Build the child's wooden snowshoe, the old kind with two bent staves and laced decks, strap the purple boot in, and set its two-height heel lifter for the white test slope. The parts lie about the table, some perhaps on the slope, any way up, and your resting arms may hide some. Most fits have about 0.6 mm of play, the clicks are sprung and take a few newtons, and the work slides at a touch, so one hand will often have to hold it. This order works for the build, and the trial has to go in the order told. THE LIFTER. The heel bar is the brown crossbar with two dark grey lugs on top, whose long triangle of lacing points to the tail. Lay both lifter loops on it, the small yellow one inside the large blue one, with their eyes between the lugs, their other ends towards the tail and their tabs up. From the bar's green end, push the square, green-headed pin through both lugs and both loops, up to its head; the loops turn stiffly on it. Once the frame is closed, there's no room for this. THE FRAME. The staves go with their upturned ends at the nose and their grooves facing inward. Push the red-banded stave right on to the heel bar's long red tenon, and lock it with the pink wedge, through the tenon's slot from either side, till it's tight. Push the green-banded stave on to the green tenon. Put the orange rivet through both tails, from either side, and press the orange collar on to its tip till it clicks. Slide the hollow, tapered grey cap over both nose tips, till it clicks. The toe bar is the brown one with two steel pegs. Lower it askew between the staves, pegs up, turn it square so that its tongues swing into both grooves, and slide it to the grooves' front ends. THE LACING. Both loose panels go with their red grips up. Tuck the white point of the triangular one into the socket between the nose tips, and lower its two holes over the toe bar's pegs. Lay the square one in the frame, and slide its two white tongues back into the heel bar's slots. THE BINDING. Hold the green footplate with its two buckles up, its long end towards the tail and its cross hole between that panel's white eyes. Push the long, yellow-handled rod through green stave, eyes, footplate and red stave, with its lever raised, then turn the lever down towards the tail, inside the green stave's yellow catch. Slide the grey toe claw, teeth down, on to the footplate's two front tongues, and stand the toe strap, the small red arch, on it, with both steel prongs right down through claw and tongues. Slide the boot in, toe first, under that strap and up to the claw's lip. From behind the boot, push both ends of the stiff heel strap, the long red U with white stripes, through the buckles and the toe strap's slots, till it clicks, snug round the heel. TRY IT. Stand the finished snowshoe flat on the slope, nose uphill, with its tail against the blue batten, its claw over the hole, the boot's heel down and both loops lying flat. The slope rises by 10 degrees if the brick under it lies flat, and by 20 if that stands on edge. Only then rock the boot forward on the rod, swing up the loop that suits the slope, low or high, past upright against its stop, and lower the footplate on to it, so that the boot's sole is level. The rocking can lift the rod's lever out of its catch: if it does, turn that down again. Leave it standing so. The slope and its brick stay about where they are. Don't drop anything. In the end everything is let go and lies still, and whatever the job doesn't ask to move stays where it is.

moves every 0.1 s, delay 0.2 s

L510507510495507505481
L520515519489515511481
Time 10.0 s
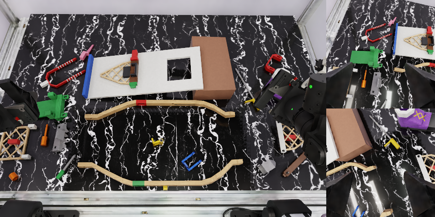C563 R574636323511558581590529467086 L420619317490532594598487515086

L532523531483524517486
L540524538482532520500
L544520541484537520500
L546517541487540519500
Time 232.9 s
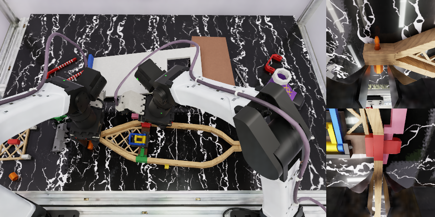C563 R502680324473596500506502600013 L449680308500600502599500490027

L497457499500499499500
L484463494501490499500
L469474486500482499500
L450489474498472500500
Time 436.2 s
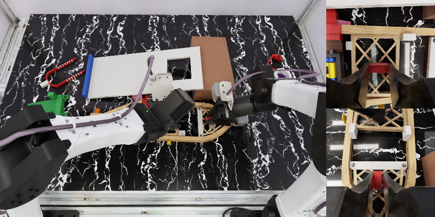C563 R537674326413549500500500600013 L508677330515574565598483497028

L497495501504500500490
L497495501504500500490
L497494501503500500490
L498494500
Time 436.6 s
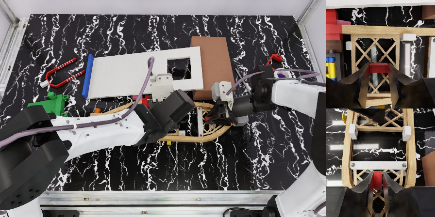C563 R537674326413549500500500600013 L509677330515573567598483496028

L499494500
L499494500
L499494500
L499495500
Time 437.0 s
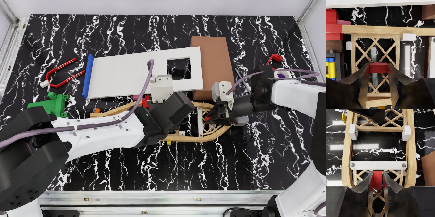C563 R537674326413549500500500600013 L508677330515572568598483496028

L499496500
hold
hold
hold
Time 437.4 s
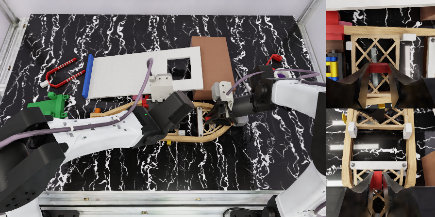C563 R537674326413549500500500600013 L508675330516571568598483495028

hold
L501502500500500502490
L501504501500500504490
L502505501500500507490
L503507501500499510490
L503509501500499511490
L502513502501498512490
L502513502501499511490
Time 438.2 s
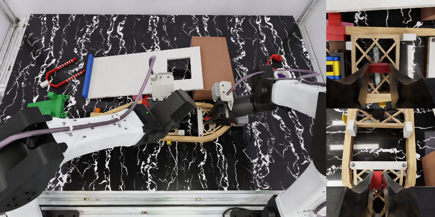C563 R537674326413549500500500600013 L508675330512573568599488496028

L502513502501499510490
L501513502501499507490
L501513502501499505490
L501512501500499504490
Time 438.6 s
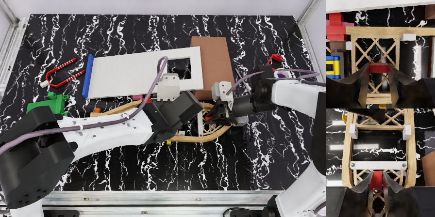C563 R537674326413549500500500600013 L508676330506573568600495496028

L502512501500499503490
L501512502500499503490
L501512502500499503490
L501512501500499503490
L502511501
L502508500
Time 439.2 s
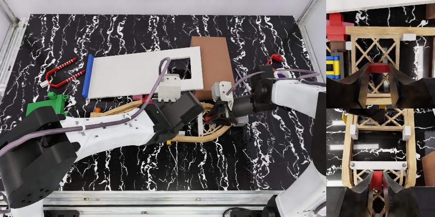C563 R537674326413549500500500600013 L508677330505572569600497496028

L501503500
hold
hold
R503503499499502498490 L489504499499499504490
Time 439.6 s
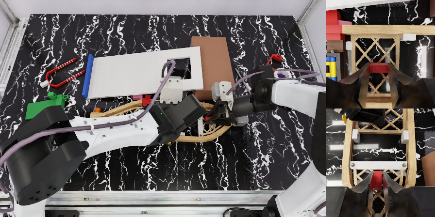C563 R537674326413548501501500600013 L509679330504573569600499496028

R506505500499502497490 L477509499498498509490
R506505500499502497490 L475509498498498509490
R506505499499502497490 L473509498498498508490
R506505499499502497490 L471509498498498508490
R506505499499502497490 L468509498497498508490
R507506500498502496490 L464511498497498510490
R509507500498502495490 L460512497496498513490
R509507500498502495490 L461512497496498513490
R509507500498502495490 L462512497496497513490
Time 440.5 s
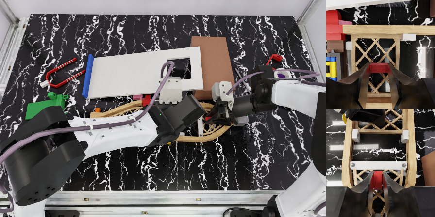C563 R537674326412548501501500600013 L508679330504572569600498496028

R507506499498502496490 L468510497496498510490
R506505499499502497490 L473508498497499508490
R504504499499501497490 L476506498497499507490
R504503499499501498490 L479505498497499506490
R503502499 L482504499498499504490
R502502499 L485503499498500503490
R501501499499501499490 L487502499498500502490
R500501499 L490501499499500501490
R500500499499501500490 L491500500
L491501500
L491500500
L490501500
L491500500
L491501500
L491501500
L491501499
L491501499
L491501499
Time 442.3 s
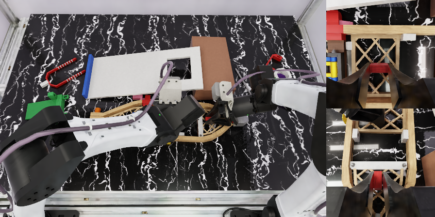C563 R537674326412548501501500600013 L508679330505572569600498495028

L494501499
L496501499
L497501499
L497501499
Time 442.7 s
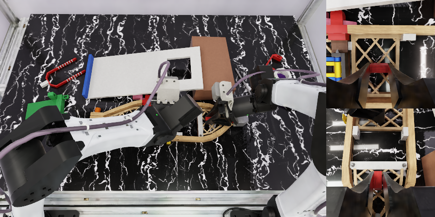C563 R537674326412548501501500600013 L507679330505572569600498495028

L497501499
L497501499
L498501499
L498501499
L498501499
L498501499
L498501499
L498501499
L498501499
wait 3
R500501499 L500500499
L500500500500501500490
L501501500500501501490
L501501500500500502490
R505505500500501497490 L486506499499498506490
R509507500499502495490 L474510499498496510490
R510508500499502495490 L471511499498496511490
R510508500499502495490 L472512499498497511490
R510508500499502495490 L472512499499497513490
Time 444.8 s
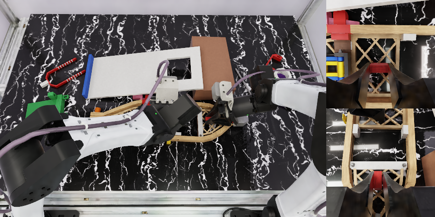C563 R537674326412548501501500600013 L506679330504573569600499496028

R511509500499502494490 L469513498498498514490
R512510500499503494490 L466514498498498516490
R512510500499503494490 L466514498498498515490
R512510500499503494490 L466514498498497514490
R509508499499502495490 L473511498499498511490
R507507499499502496490 L479509499499498509490
R506505499499501497490 L484507499499499508490
R505505499499501497490 L487506500500499506490
R504504499 L490505500500499505490
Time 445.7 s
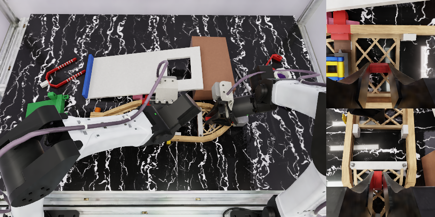C563 R537674326412548501501500600013 L505679330504573569600499496028

R503503499500501498490 L492504500500500504490
R502503499 L495503500501500503490
R501502499500500499490 L498502501501500502490
R501501499 L501501501501500500490
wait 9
L500501500501500501514
L500501500501500501514
L499501500501500501512
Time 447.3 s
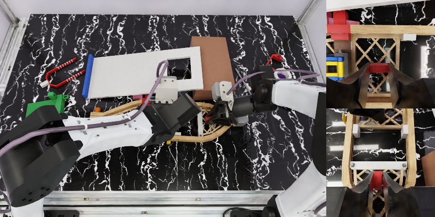C563 R537674326412548501501500600013 L505679330504573569600499496028

L505500499
L505500499
L505500499
L505500499
L505500499
L505500499
L504492492
L504485485
L499475478499499498500
L495465470498498498500
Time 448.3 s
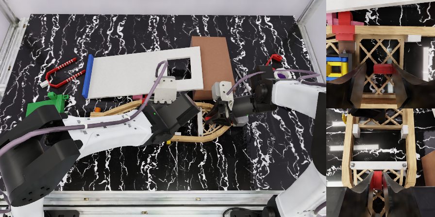C563 R537674326412548501501500600013 L504679331502572569600501497041

L475460477493489495500
L455460488489481493500
L437466498484473491500
L427470502480468489500
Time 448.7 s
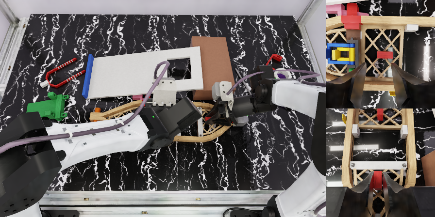C563 R537674326412548501501500600013 L500670325499573568600501501041

L424476500477466487500
L429479495476466485500
L434483494477465482500
L436485495478464480500
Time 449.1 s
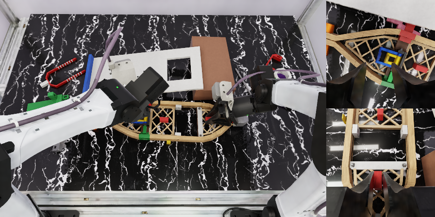C563 R537674326412548501501500600013 L473664330481583552593498536041

L438488497480463477500
L440488498482462475500
L443487500485461473500
L445486502488461472500
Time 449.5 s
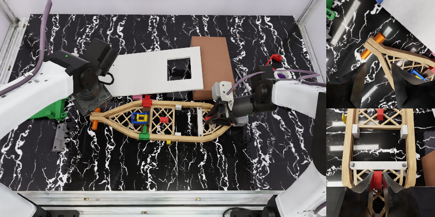C563 R537674326412548501501500600013 L447663332477594526571498570041

L447486504490460471500
L448489505491460471500
L451493507492461470500
L453494508494462470500
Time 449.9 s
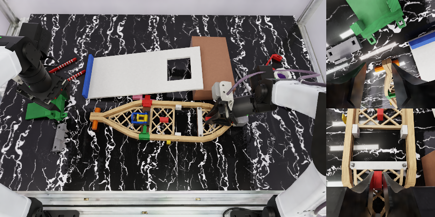C563 R537674326412548501501500600013 L425661334487599511539495592041

L469504507497469474500
L482514507499476478500
L501522507501486484500
L513527507502493487500
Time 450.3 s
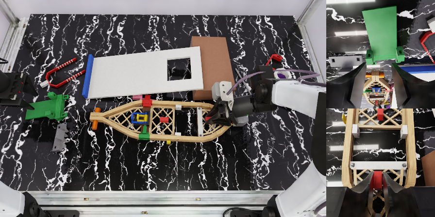C563 R537674326412548501501500600013 L402665335505600502497498600041

L515518507502496490500
L512507508503497492500
L510497510504497493500
L511495508504497493500
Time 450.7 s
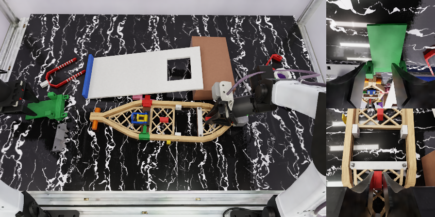C563 R537674326412548501501500600013 L403673335509600501494500600041

L511495506503497493500
L512495505502497492500
L511495503502497493500
L509496502501498495500
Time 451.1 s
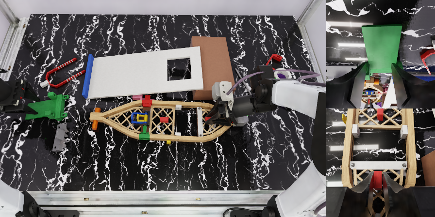C563 R537674326412548501501500600013 L403673336510599503493498600041

L506497501500499496500
L503498500
L501498499
hold
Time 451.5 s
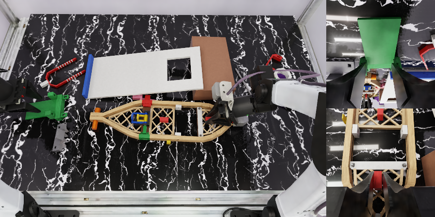C563 R537674326412548501501500600013 L405672338516599505491497599041

hold
hold
hold
L498499501
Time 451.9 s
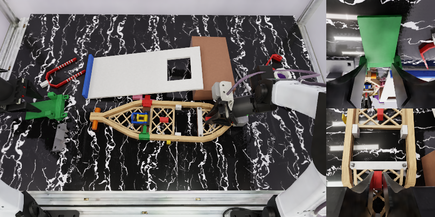C563 R537674326412548501501500600013 L406672337516599504490497600041

L498499502
L498499502
hold
hold
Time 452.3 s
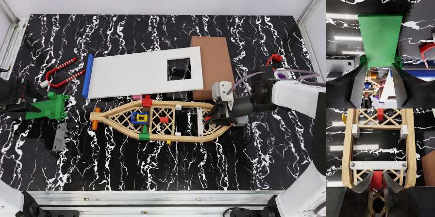C563 R537674326412548501501500600013 L406671337516599504490497600041

hold
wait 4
L500500500500500501534
L500500500501500501534
L500500500501500500524
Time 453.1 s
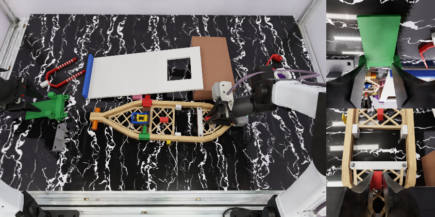C563 R537674326412548501501500600013 L406671338516599504490497600051

hold
hold
hold
hold
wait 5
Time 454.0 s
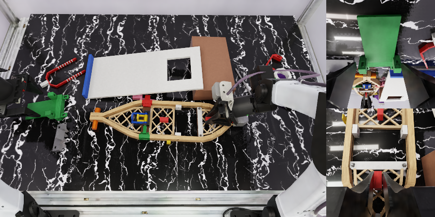C563 R537674326412548501501500600013 L406672337516599504490497600074

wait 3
L500506501499500501500
L501513502498500500500
L501516502497500500500
L502519502497500500500
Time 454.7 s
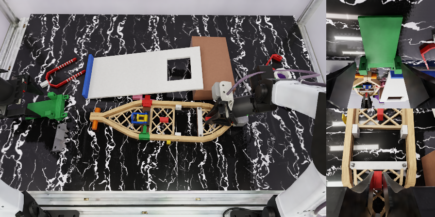C563 R537674326412548501501500600013 L406672337516599504491497600074

L503522501496500500500
L504522500496500500500
L504521500497500499500
L504517500
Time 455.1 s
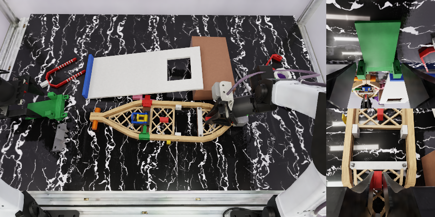C563 R537674326412548501501500600013 L405674338516599504491497600074

L504517500
L505518501497500499500
L505517500497500499500
L505515500497500499500
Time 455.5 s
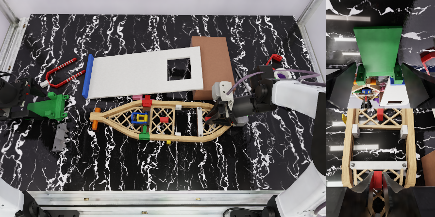C563 R537674326412548501501500600013 L406677338516599505491497600074

L505512499497500499500
L505510500497500499500
L505510499497500499500
L505510499496500499500
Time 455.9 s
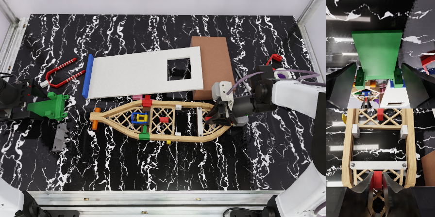C563 R537674326412548501501500600013 L406679338516599505491497600074

L504509499497500499500
L502506499
L500501501
hold
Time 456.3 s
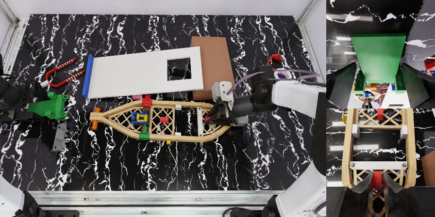C563 R537674326412548501501500600013 L407681338517599501492500600074

hold
hold
hold
hold
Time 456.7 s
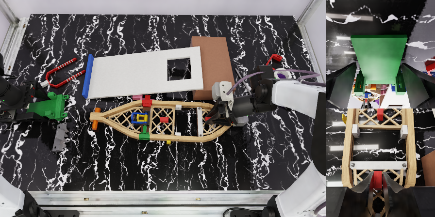C563 R537674326412548501501500600013 L407681338517599501491500600074

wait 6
L499499501500500500470
L500499501500500500470
L500499501500500500479
L500499501500500500488
L500499501500500500488
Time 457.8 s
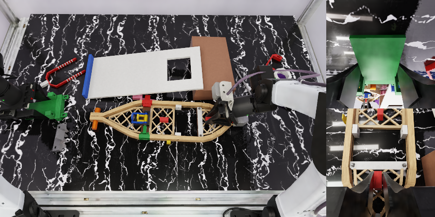C563 R537674326412548501501500600013 L407681338516599502491500600058

L500499501500500500488
hold
hold
hold
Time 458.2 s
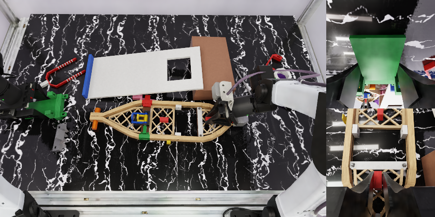C563 R537674326412548501501500600013 L407681339516599502491499600058

hold
L500490498500498500490
L499479498
L492472490500484500490
L485467484501472501490
L479473476501460501490
L474483470501452501490
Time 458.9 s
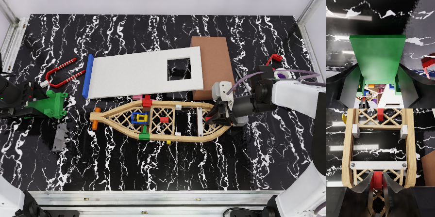C563 R537674326412548501501500600013 L406677338516599503483499599058

L475501472500453500490
L477514477500456499490
L482519489502469500490
L486521497503480501490
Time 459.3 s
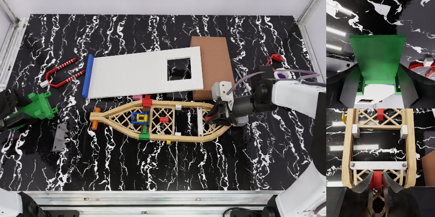C563 R537674326412548501501500600013 L400675328513599507443502582058

L490514504504489502490
L493511505504494502490
L495509501503496501490
L497508497501497501490
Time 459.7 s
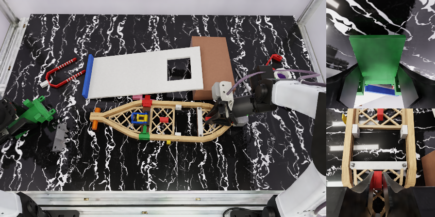C563 R537674326412548501501500600013 L397679328511599511432500573058

L498507495
L498506495
L499506495
L499506495
